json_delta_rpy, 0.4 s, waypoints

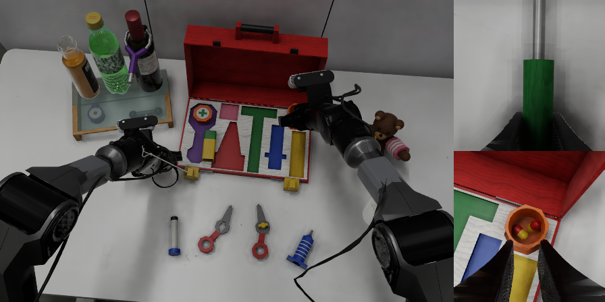R 512 -139 101, 55 18 -82, 30 -95 0, 18. L 388 188 15, 26 8 -96, 27 -96 0, 20. Camera 4 -22 954, 42 4 -91, 10 -99 0

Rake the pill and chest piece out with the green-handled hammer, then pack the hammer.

{"right": {"position": {"x": 0.1, "y": 0.1, "z": -0.2}, "rotation": {"roll": 0.1, "pitch": 0.0, "yaw": 0.0}}, "left": {"position": {"x": -39.6, "y": -11.2, "z": -1.3}, "rotation": {"roll": -0.1, "pitch": 0.2, "yaw": -0.3}, "grip": 0.00}}
